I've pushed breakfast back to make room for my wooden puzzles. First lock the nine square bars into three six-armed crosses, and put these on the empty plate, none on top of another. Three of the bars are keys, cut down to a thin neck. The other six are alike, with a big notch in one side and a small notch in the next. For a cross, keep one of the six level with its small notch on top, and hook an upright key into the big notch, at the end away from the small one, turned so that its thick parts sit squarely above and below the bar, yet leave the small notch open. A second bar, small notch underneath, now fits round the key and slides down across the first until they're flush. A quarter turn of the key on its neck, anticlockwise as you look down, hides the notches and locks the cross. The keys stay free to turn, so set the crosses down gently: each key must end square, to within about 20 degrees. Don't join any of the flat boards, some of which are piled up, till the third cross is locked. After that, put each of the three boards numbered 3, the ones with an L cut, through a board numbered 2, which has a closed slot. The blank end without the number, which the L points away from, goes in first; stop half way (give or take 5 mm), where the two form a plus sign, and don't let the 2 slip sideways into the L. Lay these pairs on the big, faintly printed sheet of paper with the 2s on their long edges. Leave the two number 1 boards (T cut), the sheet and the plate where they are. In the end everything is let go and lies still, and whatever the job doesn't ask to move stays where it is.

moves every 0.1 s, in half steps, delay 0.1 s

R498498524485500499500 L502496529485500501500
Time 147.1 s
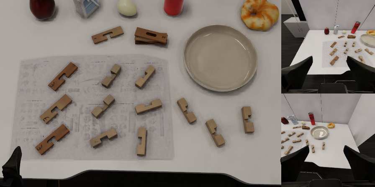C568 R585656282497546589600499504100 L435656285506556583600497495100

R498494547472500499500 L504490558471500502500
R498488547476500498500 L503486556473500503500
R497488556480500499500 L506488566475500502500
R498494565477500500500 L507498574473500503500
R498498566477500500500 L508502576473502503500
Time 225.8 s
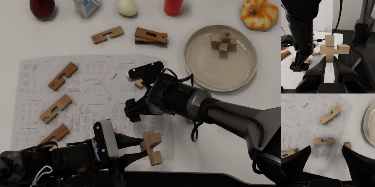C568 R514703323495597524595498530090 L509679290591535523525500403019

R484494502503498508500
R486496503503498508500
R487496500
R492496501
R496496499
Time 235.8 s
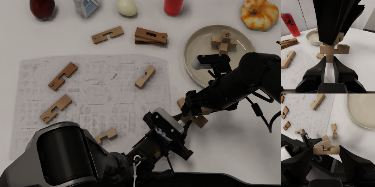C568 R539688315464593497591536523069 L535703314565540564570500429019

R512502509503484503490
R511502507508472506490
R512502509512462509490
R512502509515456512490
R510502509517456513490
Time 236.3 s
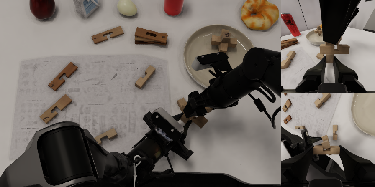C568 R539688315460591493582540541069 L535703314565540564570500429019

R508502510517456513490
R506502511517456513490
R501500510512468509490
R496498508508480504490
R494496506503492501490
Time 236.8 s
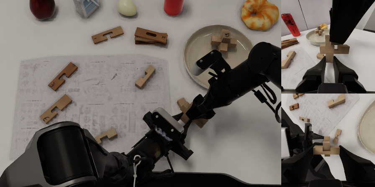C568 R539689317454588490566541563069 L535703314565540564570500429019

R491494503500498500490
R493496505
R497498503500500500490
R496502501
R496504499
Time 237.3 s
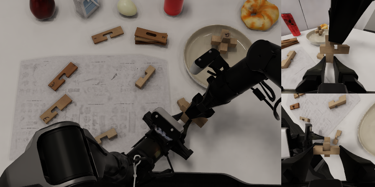C568 R538689317455588489565541564069 L535703314565540565571499429019

R494510496
R494516494
R495520491
R495520491
R495514493
R498510494
R503508490
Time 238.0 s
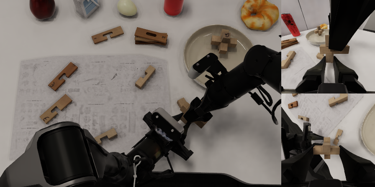C568 R538691316455588489565541564069 L535703314565540564570500429019

R508506487
R509506488
R507502489 L498498505
R501504491 L496498506
R499508490 L496500506
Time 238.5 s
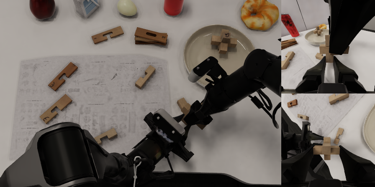C568 R538693314454588489565542564069 L536703313566540563569501428019

R499508490 L496500506
R497510492 L496498506
R495514493 L496500506
R497512492 L498500505
R497512492
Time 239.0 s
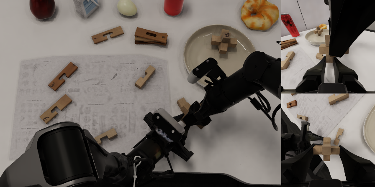C568 R537694314454588491565541564069 L535703314566540564569501428019

R497512492
R499510492
R499508492
R501506491
R501504491
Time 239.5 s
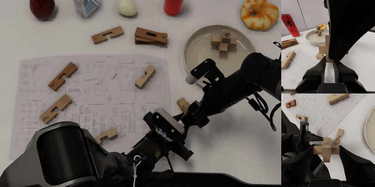C568 R537695315454588491565541564069 L535703314566540564570501428019

R500504489
R502504489
R501504491
R502502495
R502502495
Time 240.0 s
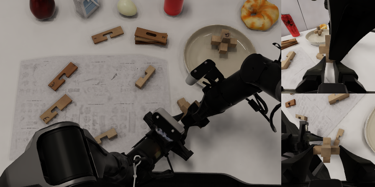C568 R537695314454588491565540564069 L535703314566540564570501428019

R501502496
hold
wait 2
R500500500494514496490
R499500503492528490490
R497500503489538487490
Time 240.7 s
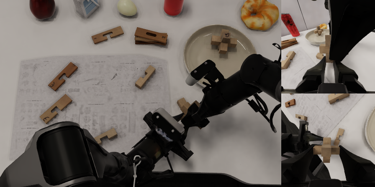C568 R537696314455589491569541559069 L535704314565541564570500428019

R499498503489542487490
R499498504487542488490
R499496504487542488490
R499496504488542485490
R498496505488542485490
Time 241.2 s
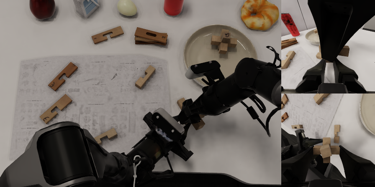C568 R536696314461592495586539532069 L535704314565541564570500428019

R498494507488544485490
R498494507489544487490
R498494507489542487490
R498494507489542487490
R498496507487542488490
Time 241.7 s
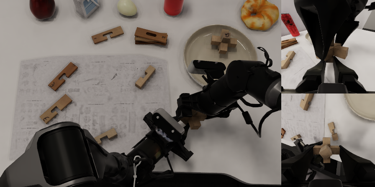C568 R536696315469595497595531501069 L535704314565541564570501428019

R498496505487542488490
R498496505486542486490
R498498505486542486490
R498498505486542486490
R499498504486542486490
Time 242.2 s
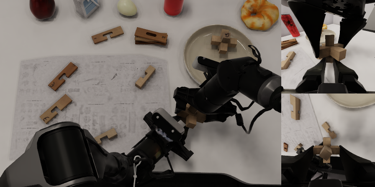C568 R536695315477597497593521471069 L535703314566540564570501428019

R498498505485544486490
R498498505485544488490
R498498505487544488490
R499498504486542486490
R499498504486542486490
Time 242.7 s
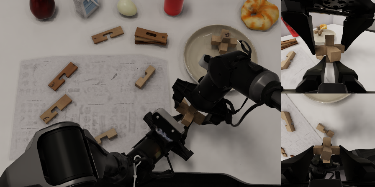C568 R536695315484598493581509442069 L535703314565540564570501428019

R499498504486542486490
R499498504490528491490
R499498504495516493490
R499498503
R499498503
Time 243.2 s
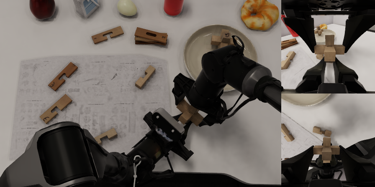C568 R536696316487599489570501428069 L535703314565540564570501428019

R499498504
R499498503
R499498503
R499498503
hold
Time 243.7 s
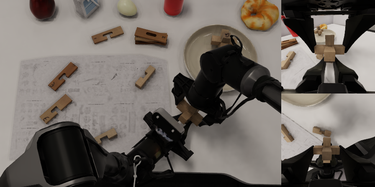C568 R536696316489599489569500428069 L535703314565540564570500428019

hold
hold
L499500498500500500516
L500500500500500500516
L499500498500500500511
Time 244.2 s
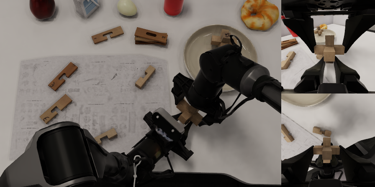C568 R536695316489599489569500428069 L535703314565540564570500428033

hold
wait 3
L497500497
L494500494
L474488475
L454480455
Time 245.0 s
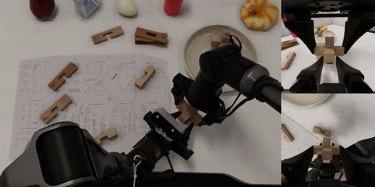C568 R536695316489599489569500428069 L535702314566539564570500428034

L453480453
R501498504504484501490 L441488460490502508500
R505498507509470501490 L428494466481506517500
R505498507509472501490 L438502475481506517500
R512496515511466500490 L439514477475512524500
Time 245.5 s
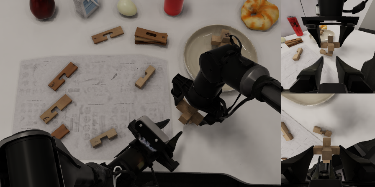C568 R536696316490599490576501435069 L523696305565546560569498427034

R520494520513462500490 L436518476470516528500
R525492529517454500490 L429520474467518533500
R532488537519452500490 L426524471467520537500
R538486546519452500490 L423526474468520541505
R541486549519452500490 L419526476471520544505
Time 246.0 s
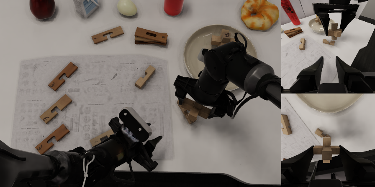C568 R541695320492599494592505460069 L511696302561567542562494422036

R543484555520450501490 L414526480472518546500
R544484557520450501490 L414520486474516545500
R547486560520450501490 L414516492476514547500
R547486562519450500490 L413514495478514546500
R549490561519450500490 L413514495476512547500
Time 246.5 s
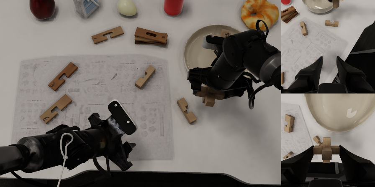C568 R550692331491600501599509493069 L495699300540588524555497417038

R549494561517450500490 L414514497476510547500
R549498559517450500490 L418514497476510547500
R546498558517450500490 L420516497476510547500
R543500555517452500490 L428524494474512547500
R540502554517452500490 L435534491473512548500
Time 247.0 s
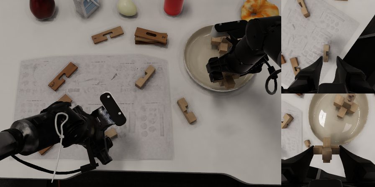C568 R560692341490599507597508525069 L481700300517598510552500415038

R535506549518452502490 L454528491480508535500
R531510546518452502490 L472518493488506521500
R527514541518452502490 L483510493493502511500
R524516538518452502490 L488508496494502508500
R518518532518452502490 L488508496494500506500
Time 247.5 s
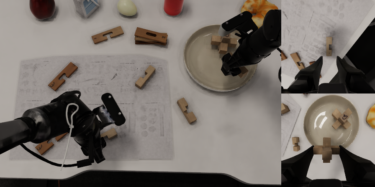C568 R568695349485598512581505559069 L476703300503600502548500412038

R511522526518452502490 L488508496494500506500
R507528519515466501490 L490506495496502506500
R502532512511480500490 L495504498
R501534504506492500490
R501532502
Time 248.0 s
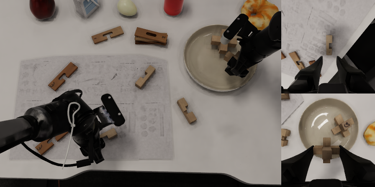C568 R569700352481597515565501576069 L475704299500600500548500412038

R501520502
R501518502
R501518502
R500520500
R500518500
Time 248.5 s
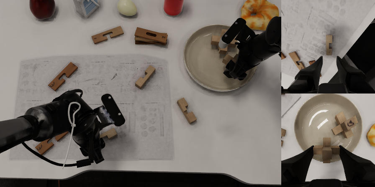C568 R569703353481597516565500576069 L475704299500600500548500412038

R500516500
R500514500
R500512500
R502508499
R500506500
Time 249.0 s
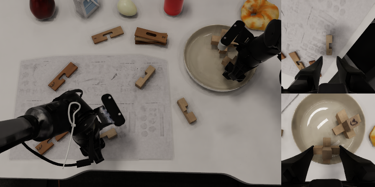C568 R569706353481597516565500576069 L475704299500600500548500412038

R500504500
R502504499
R502504499
hold
hold
hold
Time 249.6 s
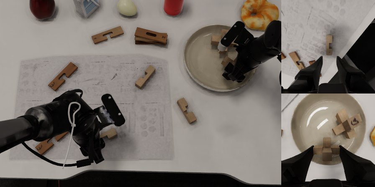C568 R569706352480597516565500576069 L475704299500600500548500412038

hold
hold
R500500500500498500517
R500500500500498500517
R500500500500500500511
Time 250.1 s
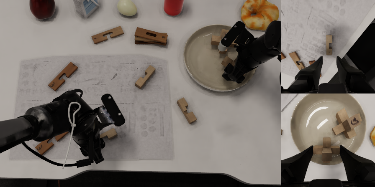C568 R569706352480597517565500576079 L475704299500600500548500412038

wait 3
R499496498
R501492497
R509454490
R517418483
R511414477498484494500
R500428477497470486500
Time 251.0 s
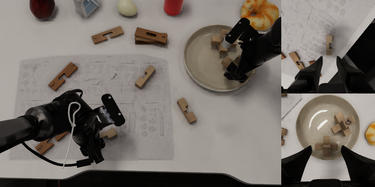C568 R570698351480596517564500577085 L475704299500600500548500412038

R485450471497458480500
R473464465498454475500
R455472457498452475500
R447478453498452475500
R441486447498452475505
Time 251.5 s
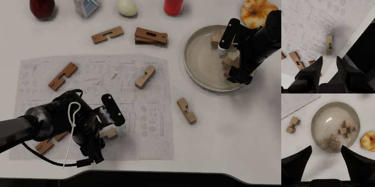C568 R564691345489599511539494592085 L475704299500600500548500412038

R437496442498454475505
R457498456498468482500
R457502458498470484500
R452504455498468482500
R461504461498474484500
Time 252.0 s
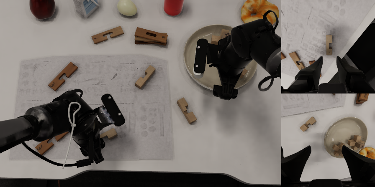C568 R552691336498600509513492599089 L475704299500600500548500412038

R454508459498470482500
R450514454497468480500
R464512464498474482500
R463522462498472482500
R466526465497470480500
